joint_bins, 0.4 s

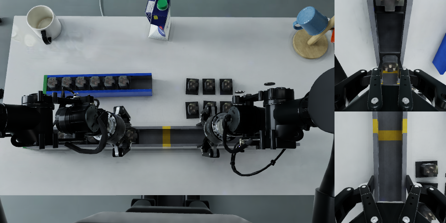R joints 101 -11 -53 98 87 -9 -6, 272 -110 58, 0 26 -97, 100 -1 0, 62. L joints -98 21 42 -101 -81 18 8, 274 93 76, 0 -31 -95, 100 0 0, 32. Camera 149 -1 904, 23 -1 -97, -1 -100 1

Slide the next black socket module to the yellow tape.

128 128 128 128 128 128 128 162 130 96 109 146 105 144 120 74
